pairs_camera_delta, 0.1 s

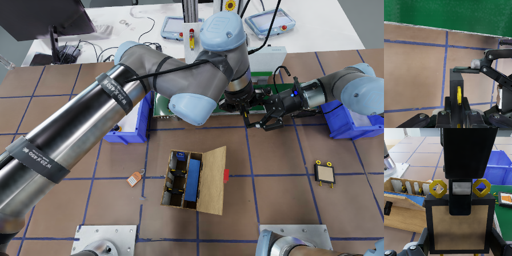R 189 -40 609, -83 30 46, -10 -90 42, 72. L 167 -57 569, 38 35 85, 92 -24 -31, 16. Camera 814, -6 -41 -91

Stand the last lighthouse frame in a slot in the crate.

R: rotation rx=+0.1 ry=+0.0 rz=+0.0 grip=+16 | L: position x=+0 y=+0 z=+0 rotation rx=+0.0 ry=-0.1 rz=-0.1 grip=-12
